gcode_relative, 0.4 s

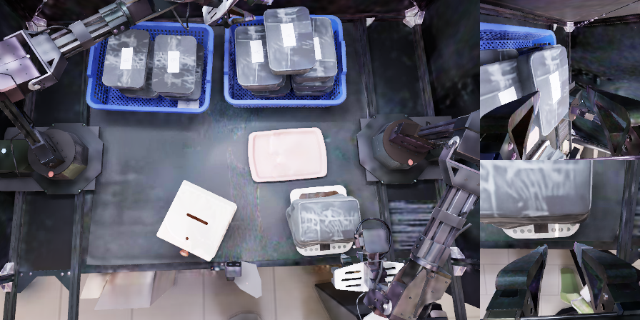R -285 -284 126, 37 1 -93, 5 -100 1, 31. L 289 -77 263, 21 -83 -52, -1 -53 85, 59. Camera -208 -14 952, 20 -1 -98, -3 -100 1

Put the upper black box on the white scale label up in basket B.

T1 G91 G1 X0.0 Y0.0 Z0.0 A0.0 B0.0 C0.0 S30.1
T2 G91 G1 X-9.5 Y-0.9 Z-1.4 A0.1 B2.8 C0.2 S59.8
